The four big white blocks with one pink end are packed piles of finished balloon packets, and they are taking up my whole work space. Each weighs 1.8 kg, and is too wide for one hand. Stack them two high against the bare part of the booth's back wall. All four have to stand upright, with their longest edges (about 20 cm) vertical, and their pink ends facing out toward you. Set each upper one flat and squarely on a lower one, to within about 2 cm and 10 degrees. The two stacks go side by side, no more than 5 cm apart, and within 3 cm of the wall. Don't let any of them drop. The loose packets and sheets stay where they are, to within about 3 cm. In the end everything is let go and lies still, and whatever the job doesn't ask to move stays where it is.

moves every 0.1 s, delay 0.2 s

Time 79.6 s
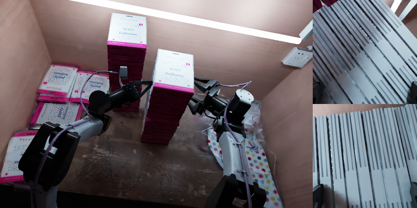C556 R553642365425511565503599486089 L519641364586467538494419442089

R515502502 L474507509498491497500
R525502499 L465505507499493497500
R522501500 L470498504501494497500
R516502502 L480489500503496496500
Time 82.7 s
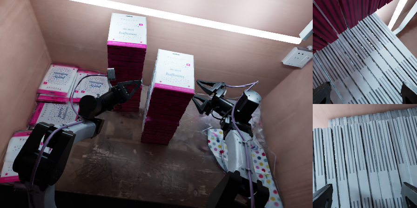C556 R559643365425512565504599486051 L509642365582464544498421439050

R521547499497513491460 L500439458544484505460
R520544497499512489478 L501439454547482505479
R517543495500511486500 L504446451547481506500
R515545492500510485500 L507454449547481506500
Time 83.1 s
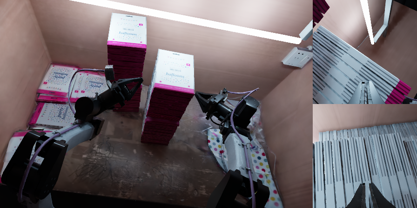C556 R565655366434519573510598483000 L510624355580453537510450414000

R513547488500509483500 L512468449544482508500
R511548484499508482500 L516479450542483509500
R509547480500507479500 L522494453538485511500
R508544478500506478500 L527506456534487513500
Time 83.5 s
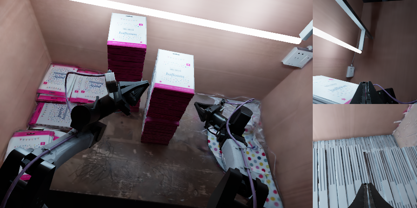C556 R569672363444531577520595477000 L514611338580445525525493404000

R506543474500504476500 L535530464525491517500
R504543471500502476500 L540549470517494521500
R501539470500499477500 L541568482507496524500
R498536471500497479500 L539578491499497525500
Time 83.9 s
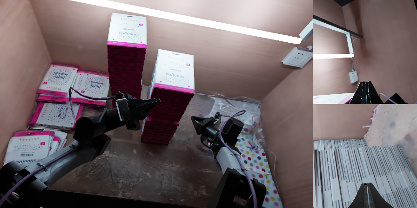C556 R570689355454545577536588470000 L524616325585451517531523408000

R494530473500495481500 L532584499494496526500
R491528473500494482500 L528590504490496526500
R486524473501492484500 L522597510487494527500
R482521474502490485500 L517601512485492527500
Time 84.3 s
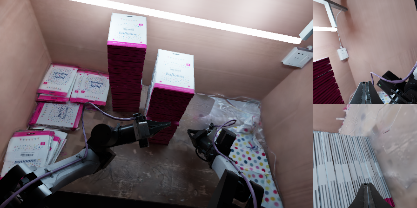C556 R570702346460555573551580468000 L534638321595473518526527407000

R478517477503488487500 L510595512486491526500
R478513479504487488500 L504587511488491524500
R477511481504486490500 L498579511490491523500
R476509482504486491500 L494576510490490522500
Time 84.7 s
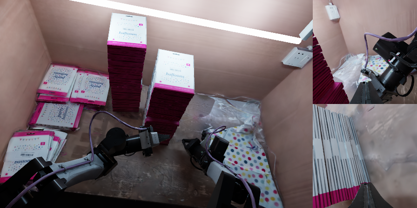C556 R564710339459561568563573472000 L537666323596501527526518405000

R474508483505486492500 L490574510491490522500
R473507483505485493500 L487573511492489522500
R472502487508484493500 L482571513493488522500
R472498491511483492500 L477569516494486523500
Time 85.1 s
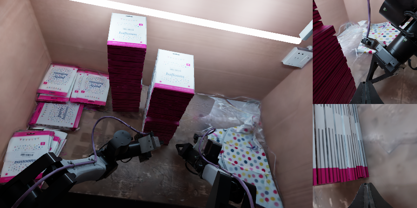C556 R557714335455563563571568483000 L534686326591523535532514406000

R472492496513483492500 L473562518495486522500
R472488498515483493500 L472557519497486522500
R476489498513485495500 L473549516497488519500
R478492495510487497500 L475544512497490516500
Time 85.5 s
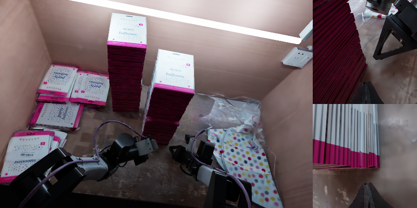C556 R550714335450562561578563500000 L527704329579543544541516410000

R484494493507491499500 L483531507497494511500
R488496492504494500500 L489520504498497507500
R492497492502496501500 L493513501499499504500
R493497493502497501500 L496510501
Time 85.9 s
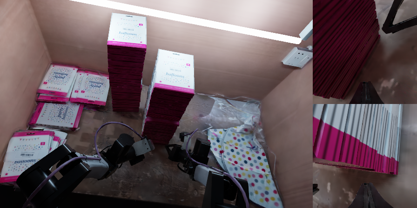C556 R546713335447559561580559511000 L522712332569554548546519413000

R493497493502497502500 L496509501
R493497493502497502500 L496509501
R494496494501497502500 L497508500
R495495497 L498505500
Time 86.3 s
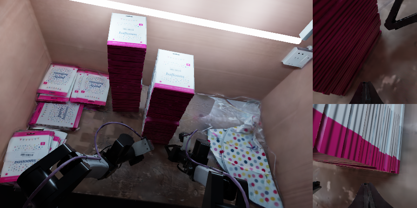C556 R546713334447559561579560512000 L521713332569555548546519413000

R497496499
R498500498
R500502498 L501498501
R500502498 L501498501
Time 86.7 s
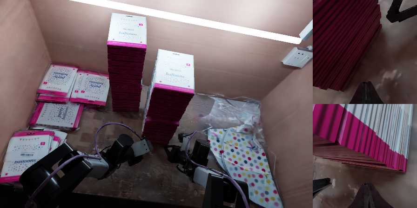C556 R544711334445557561579560515000 L520715332568556548545519413000

R501502499 L501498501
R501502499 L501498501
R501502499 L501498501
hold
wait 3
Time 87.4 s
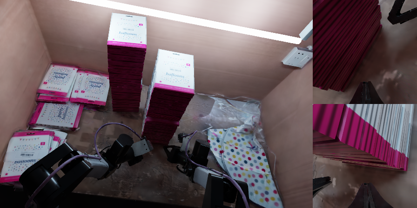C556 R544711334444557560578560515000 L520715332568556548545519413000

hold
R501503507 L501502507500499500500
R501506514 L502505513500498500500
R502506519501500499500 L502504519501497500500
R504503524503500499500 L504499522502496499500
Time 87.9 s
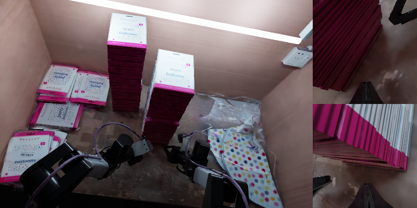C556 R544713334444558559578561514000 L520716333567556548546519413000

R510484536513502495500 L498476539511489496500
R517468547522504491500 L490457555519482493500
R518463550524505490500 L486452559521480493500
R520458555526505489500 L485450560520480493500
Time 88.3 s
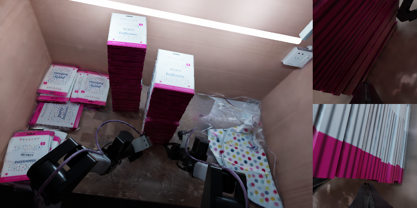C556 R545713339445557561579560516000 L519716340564554554551522417000

R519458559526505490500 L485450564520480492500
R518458563526505490500 L486451566519480492500
R518459562526505490500 L486453564518481492500
R517462559524505490500 L488455560516482492500
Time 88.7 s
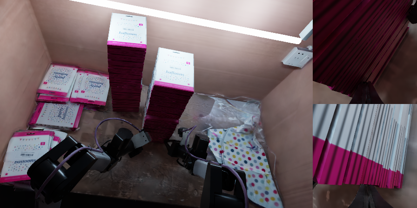C556 R545712343445555562579558519000 L518714345563552558555524420000

R517464556523505490500 L489458557515483492500
R516465555522505491500 L489459555514483492500
R516466555522505491500 L489461554513484492500
R516466555521505491500 L489462553512484492500
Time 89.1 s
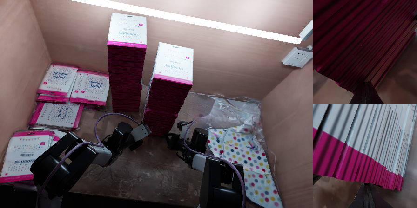C556 R545710350445553564580556522000 L517713352560549563559525424000

R516467555521506491500 L489463552512484492500
R516468554521506491500 L488465551511484492500
R516468553520506492500 L488466550510485492500
R516468553520506492500 L488467549510485492500
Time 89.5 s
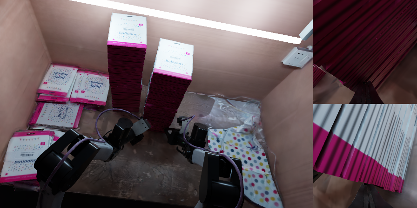C556 R545709356445551566580555525000 L517711359559546566563525427000

R515469553520507492500 L488468548509485492500
R515469553519507493500 L488469547509485493500
R515470552519507493500 L488470546508486493500
R515469552518507493500 L488471546508486493500
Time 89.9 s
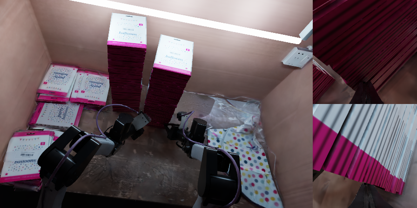C556 R545709362444550567580553527000 L517710365557544569567523430000

R515469552518508493500 L488473544507486493500
R515470552518508494500 L487474543507486494500
R516471551517508494500 L488475542507487494500
R516471551517508494500 L487476541506487494500
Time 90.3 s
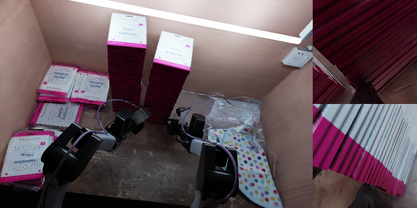C556 R544708368444548568580552529000 L516709372555542572571521433000

R516471551516509494500 L487478540506487494500
R516471551516509494500 L487479539505487494500
R517471550516509494500 L487480538505488495500
R517471549516509494500 L487481536505489496500
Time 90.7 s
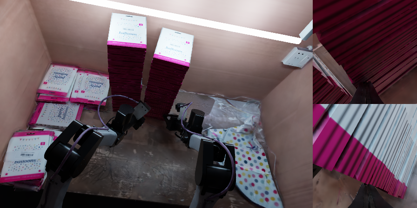C556 R544708374443547568580552531000 L516708378553540575575519436000

R517471546515509494500 L488483533505489497500
R517471545516509494500 L488483531505490497500
R518471544516510493500 L487483530505490497500
R518471543517510493500 L487483529505490497500
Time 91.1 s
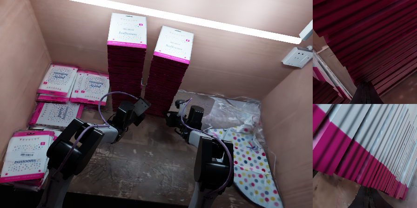C556 R543708377442547567579553531000 L516708381552540575576518438000

R514483534512509494500 L493495519501494498500
R510495526507507495500 L499507510497498500500
R503509508499505498500 L506521491491503502500
R497523491491502500500 L513536473484508504500
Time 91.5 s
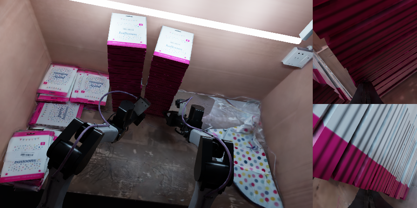C556 R543708377441548566578554531000 L516708382553540575576518437000

R496520485491503500500 L511533467485508504500
R496515478492503500500 L505526465487506504500
R499509484495503500500 L504518471491504502500
R501497495 L505505481494503500500
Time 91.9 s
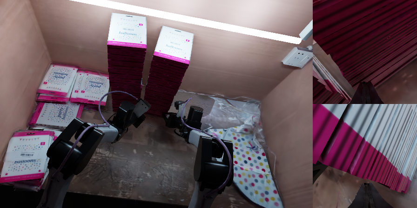C556 R542713373442552562578557526000 L516714377554548569573514433000

R502487505503502499500 L507491491498502498500
R502487506503502499500 L507488495
R502488506503502499500 L507488495
R502489506503502499500 L507488495
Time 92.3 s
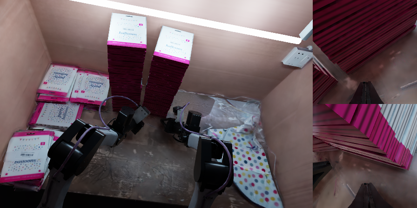C556 R542715370441554561578558524000 L516719373554552566572513432000

R502490505502502499500 L506488495
R502493504 L505490497
R501496503 L502495498
R500499502 L500502499
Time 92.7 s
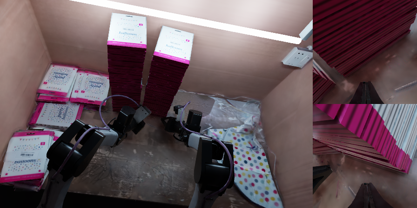C556 R542713371443553562579557524000 L518715372556551566571511431000

R500499502 L499504499
R500499502 L499503500
L499503500
R500499502 L499502500
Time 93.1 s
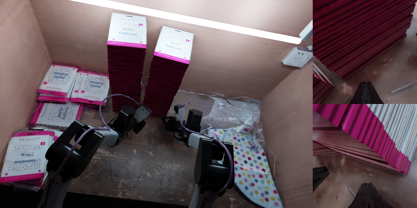C556 R543713371443554563579557523000 L518715372556551565571511431000

L499502500
L499502500
L499502500
hold
hold
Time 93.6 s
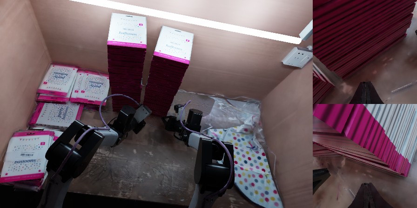C556 R543712372443553563579556524000 L518715372556551565571511431000

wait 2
R505502490496502502500 L499499494499501501500
R510502480491504505500 L498497487498502501500
R516493468490504506500 L492486478497503501500
R520483459490503506500 L489470473498503500500
R519471459495500503537 L485457473501503499537
R514466462499497500537 L482453475502501499537
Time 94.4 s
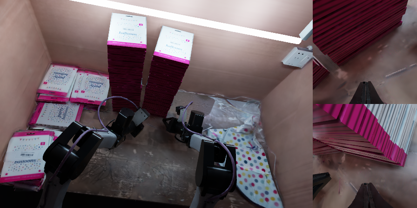C556 R547710366444555562578560517000 L515715365556556562570509429000

R507468461501494499540 L477460475502500499540
R504474459501493499540 L475468474501499501540
R503483463500495499540 L476476480502499501540
R502489469500496500526 L479479486502498501526
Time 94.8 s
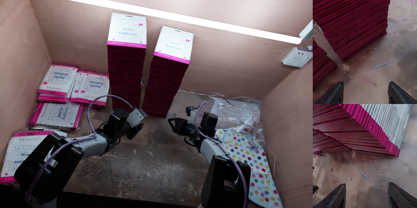C556 R552695359445553565580556522062 L510700356558552563570509429064

R499498478499497501511 L487488494502499501510
R497504483497497502500 L493495498
R497508487496498502500 L496499501
R497508488496498502500 L496501501
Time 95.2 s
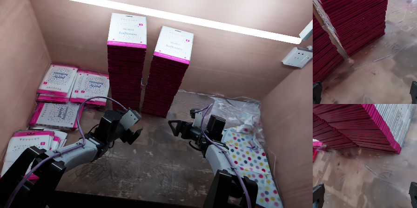C556 R553690354445552565580554525088 L506695352557550565571510430089

R498507489497498502500 L496500501
R498507490497499502500 L497499501
R498505491498499502500
R499502495
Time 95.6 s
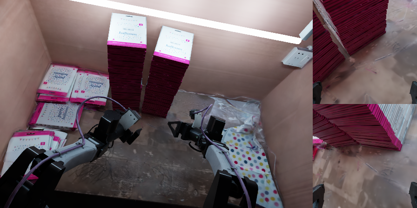C556 R553691352444553564580555524088 L505695353556551565571511430089

R499499498 L500498500
L500497500
hold
hold
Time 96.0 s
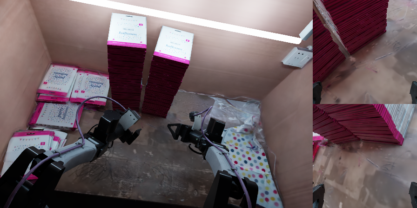C556 R553692351443553563579556524088 L505695352556551565570511430089

hold
hold
hold
hold
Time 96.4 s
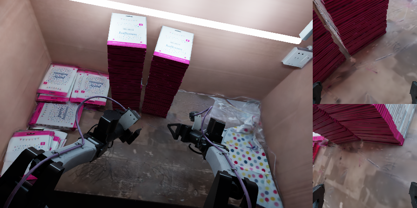C556 R553692351443553563579556524088 L505695353556551565570511430089

hold
hold
hold
hold
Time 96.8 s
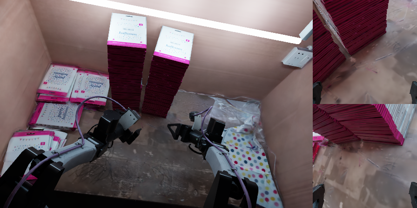C556 R553692351443553563579556524088 L505695352556551565570511430089

hold
hold
hold
hold
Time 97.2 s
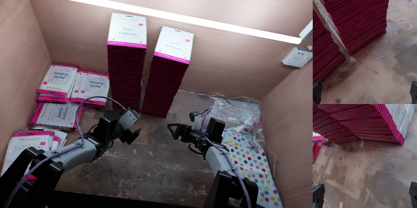C556 R553692351443553563579556524088 L505695352556551565570511430089

hold
